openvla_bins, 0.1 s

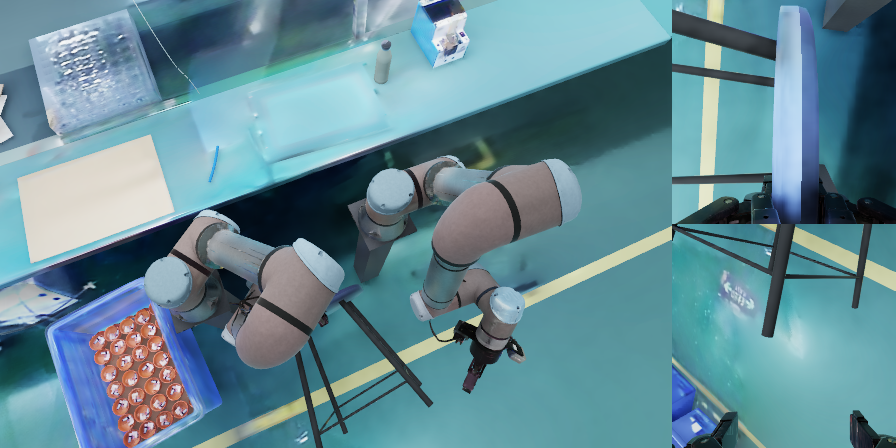R 377 428 1148, -8 81 58, 58 -44 69, 88. L -54 275 1373, 16 24 96, -49 -82 29, 31. Camera 1962, 0 -32 -95

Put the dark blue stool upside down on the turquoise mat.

128 128 128 128 128 128 255 128 128 128 128 128 128 0
